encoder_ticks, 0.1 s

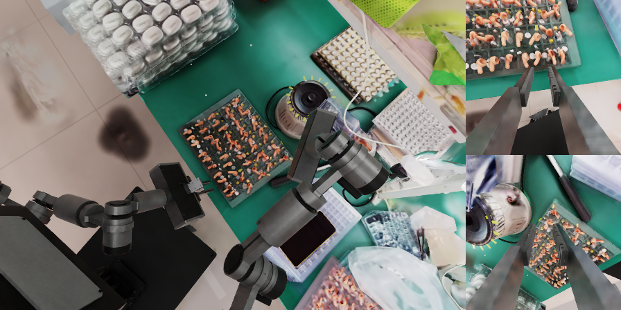R joints 165 -103 -67 -47 -22 106 67, 673 -228 178, 21 9 -97, -92 -31 -23, 21. L joints -85 -127 160 -85 38 90 -37, 443 -88 80, 49 -26 -83, -40 -92 5, 19. Torso joints 595. Base. Camera 420 -201 903, 17 14 -98, 63 -78 0
3925,872,1281,1517,1800,3249,2805,21,1077,602,3871,1077,2482,3074,1625,19,595,0,0,2048

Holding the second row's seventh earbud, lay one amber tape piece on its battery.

3925,872,1281,1517,1799,3249,2805,21,1077,602,3872,1077,2482,3074,1626,18,595,8,-6,2057
